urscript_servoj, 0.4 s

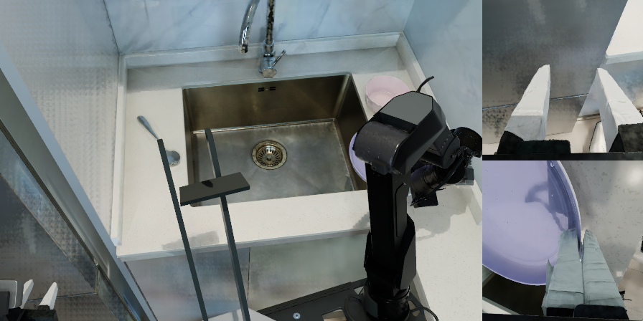R joints -65 81 -30 15 36 44, 173 -473 53, 35 -3 -93, -92 18 -35, 4. L joints -18 2 -5 7 4 7, 135 307 149, 87 -25 -42, -30 -95 -4, 40. Camera -233 41 970, 54 -17 -83, -29 -96 0
servoj([-1.1316, 1.4214, -0.5170, 0.2630, 0.6358, 0.7687]) # right
rq_move(245) # right
servoj([-0.3201, 0.0378, -0.0840, 0.1142, 0.0702, 0.1195]) # left
rq_move(154) # left

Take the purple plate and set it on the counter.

servoj([-0.9557, 1.2830, -0.5840, 0.3837, 0.6019, 0.7400]) # right
rq_move(255) # right
servoj([-0.8650, 0.3343, -0.2193, 0.2795, 0.2133, 0.2218]) # left
rq_move(185) # left
